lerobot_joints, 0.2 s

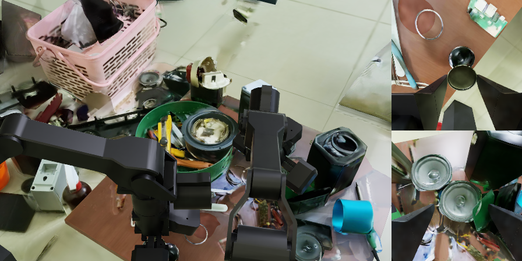R joints 23 131 109 -44 19 34, 518 -155 67, 49 -15 -86, -27 -96 2, 86. L joints -57 121 98 -68 0 0, 216 -26 64, -1 1 -100, -84 -54 0, 43. Camera -63 -294 769, 59 37 -72, 53 -85 0
{"right_j1.pos": 22.6, "right_j2.pos": 131.2, "right_j3.pos": 109.2, "right_j4.pos": -43.7, "right_j5.pos": 19.5, "right_j6.pos": 33.6, "right_grip.pos": 100, "left_j1.pos": -57.2, "left_j2.pos": 120.8, "left_j3.pos": 98.3, "left_j4.pos": -68.5, "left_j5.pos": 0.0, "left_j6.pos": -0.1, "left_grip.pos": 50}

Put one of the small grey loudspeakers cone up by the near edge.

{"right_j1.pos": 22.6, "right_j2.pos": 131.2, "right_j3.pos": 109.2, "right_j4.pos": -43.7, "right_j5.pos": 19.5, "right_j6.pos": 33.6, "right_grip.pos": 100, "left_j1.pos": -57.3, "left_j2.pos": 123.2, "left_j3.pos": 100.8, "left_j4.pos": -68.5, "left_j5.pos": -0.1, "left_j6.pos": -0.2, "left_grip.pos": 43}
